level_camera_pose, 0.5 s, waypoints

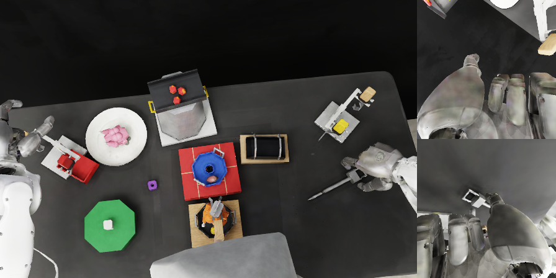R 409 1044 247, -3 100 -2, 45 -1 -89, 44, tips -46 -68 200, -43 -121 199, -19 -77 100, 0 -79 94, 19 -84 81. L -405 840 338, 35 62 70, -90 2 43, 74, tips -54 58 200, -53 144 200, -17 76 101, 2 78 95, 21 81 85. Camera 1073, 0 95 32, 100 0 0
R602761312497600498545499411044t500500500i500500500m500500500r500500500l500500500 L399710334535562570410502543074t500500500i500500500m500500500r500500500l500500500

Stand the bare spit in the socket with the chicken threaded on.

R602764312497600499545500411015t503493498i503507498 L399710334535562570410502543077t500501500i500499500
